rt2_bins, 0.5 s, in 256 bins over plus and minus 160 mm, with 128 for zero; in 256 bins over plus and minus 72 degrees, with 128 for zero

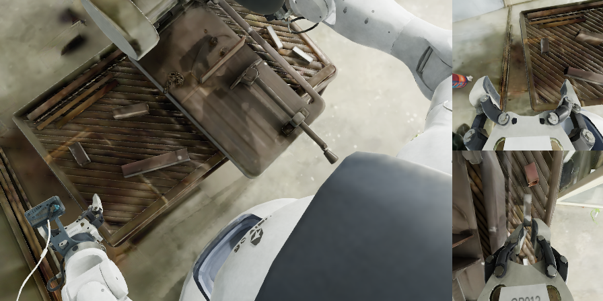R 521 -460 74, 55 5 -83, 9 -100 0, 13. L 450 237 125, 80 -13 -59, -18 -98 -3, 126. Camera 145 43 1112, 16 -15 -98, -69 -73 0

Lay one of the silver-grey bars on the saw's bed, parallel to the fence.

0 112 128 133 121 122 155 255 128 128 128 128 128 128 0
